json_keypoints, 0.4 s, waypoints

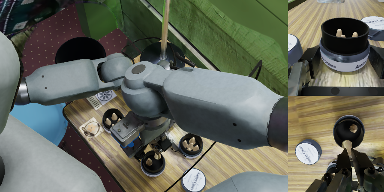R 273 -112 92, -1 -12 -99, 27 95 -12, 8. L 360 -171 14, -16 -95 -27, -98 17 -1, 62. Camera 22 -237 960, 37 25 -89, 55 -83 0
{"right": {"points": [273.8, -97.3, 211.4, 268.8, -125.0, 93.9, 276.4, -98.5, 90.6]}, "left": {"points": [379.3, -56.9, 46.1, 319.2, -163.7, 13.5, 399.9, -177.8, 14.1]}}

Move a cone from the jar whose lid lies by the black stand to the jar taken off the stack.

{"right": {"points": [264.7, -100.5, 206.1, 260.5, -124.9, 88.2, 266.2, -104.6, 85.7]}, "left": {"points": [379.4, -56.8, 46.2, 322.8, -164.2, 13.5, 396.6, -177.1, 14.1]}}
